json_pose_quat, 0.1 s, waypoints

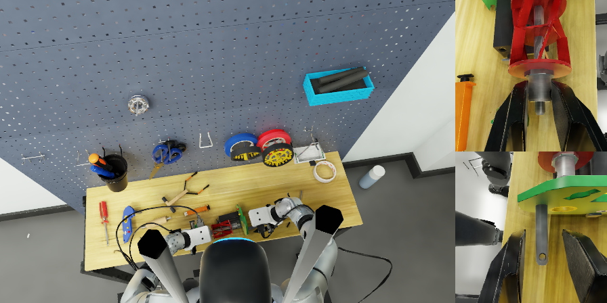R 245 -93 51, -14 60 -79, 98 22 0, 30. L 230 64 35, 32 -66 -68, -95 -22 -23, 18. Camera 6 17 1128, 43 -3 -90, -4 -100 1
{"right": {"position": [0.245, -0.093, 0.051], "rotation": [0.254, -0.590, -0.739, -0.202], "gripper": 0.030}, "left": {"position": [0.230, 0.064, 0.035], "rotation": [0.154, 0.690, -0.605, 0.366], "gripper": 0.018}}

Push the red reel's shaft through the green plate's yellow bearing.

{"right": {"position": [0.242, -0.089, 0.044], "rotation": [0.253, -0.589, -0.741, -0.200], "gripper": 0.026}, "left": {"position": [0.230, 0.064, 0.034], "rotation": [0.154, 0.691, -0.606, 0.363], "gripper": 0.003}}
